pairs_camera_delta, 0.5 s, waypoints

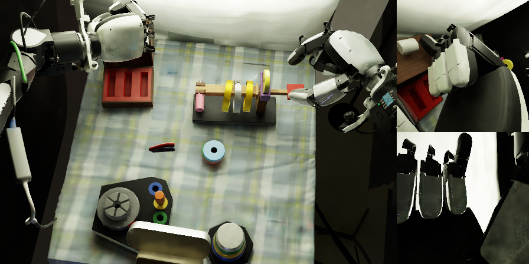R 177 -100 962, -98 5 21, -3 93 -36, 52, tips 41 111 69, 45 35 75, 27 75 4, 41 71 -10, 53 70 -27. L -153 -232 1098, 0 -39 92, 100 1 0, 39, tips 18 -104 83, 18 -39 84, 19 -74 17, 37 -73 8, 51 -74 -6. Camera 1016, 0 -43 -90

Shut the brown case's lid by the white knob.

R: position x=+0 y=+0 z=+0 rotation rx=+0.1 ry=-0.1 rz=+0.0 grip=+6 thumb thumb_x=+0 thumb_y=+0 thumb_z=+0 index index_x=+0 index_y=+1 index_z=+0 | L: position x=+1 y=-1 z=-1 rotation rx=+0.5 ry=+0.3 rz=-0.1 grip=-39 thumb thumb_x=+2 thumb_y=+11 thumb_z=-2 index index_x=+1 index_y=-9 index_z=-3 ring ring_x=+0 ring_y=+0 ring_z=+0
